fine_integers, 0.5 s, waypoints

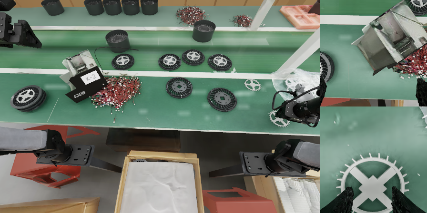R 192 -500 26, 24 -8 -97, -30 -95 0, 42. L 269 448 308, 46 2 -89, 1 -100 -2, 94. Camera -85 0 557, 50 5 -86, 5 -100 -3
19152,-49994,2626,30397,-4607,3965,4230,26943,44817,30840,-30313,-57,-7452,9400

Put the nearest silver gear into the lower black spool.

19095,-49970,898,30503,-4562,3716,4237,26939,44806,30852,-30315,-57,-7459,9400
